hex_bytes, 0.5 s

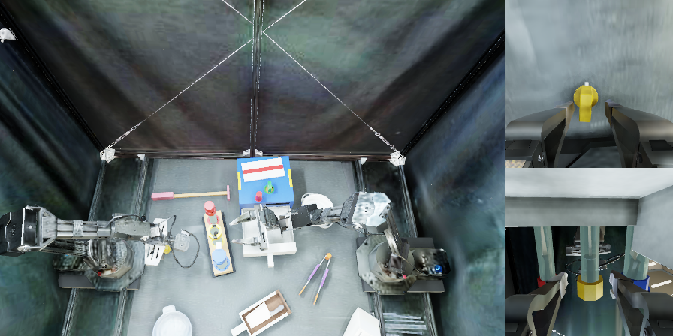R -43 1113 306, -99 5 -16, 16 -1 -99, 50. L -296 1188 267, 6 100 -2, -9 -2 -100, 35. Camera 1228, 1 90 44, 100 -2 0

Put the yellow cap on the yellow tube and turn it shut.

8008008008008008002D27F98038117F88137F4FFF
